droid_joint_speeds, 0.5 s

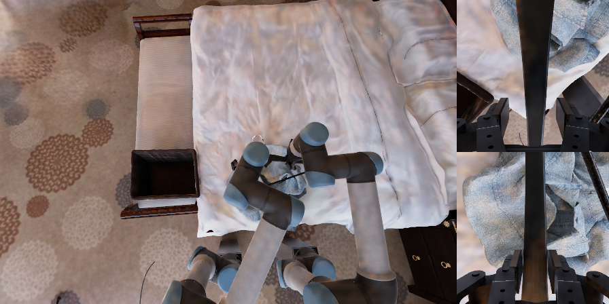R joints -178 -87 76 -78 -90 104, 496 -69 433, -2 0 -100, -98 22 2, 23. L joints -209 -96 83 -71 -88 19, 428 139 436, -8 9 -99, -75 -66 0, 43. Camera 289 208 1286, 29 -2 -96, -7 -100 0

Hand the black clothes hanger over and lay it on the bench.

[0.00, 0.00, 0.00, 0.00, 0.00, 0.00, 1.00, 0.00, 0.00, 0.00, 0.00, 0.00, 0.00, 0.99]
